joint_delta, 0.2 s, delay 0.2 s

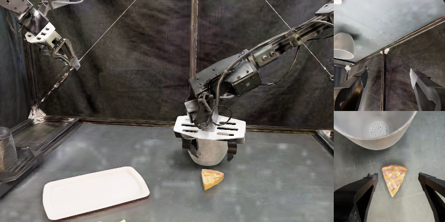R joints 6 25 6 -32 75 120, 70 -69 74, 51 -16 -84, -23 -97 4, 63. L joints 39 -56 46 7 55 -10, 162 311 270, 50 -49 -72, 70 71 0, 63. Camera -573 -47 392, 94 13 -31, 14 -99 0

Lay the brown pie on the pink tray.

R510514482483516546500
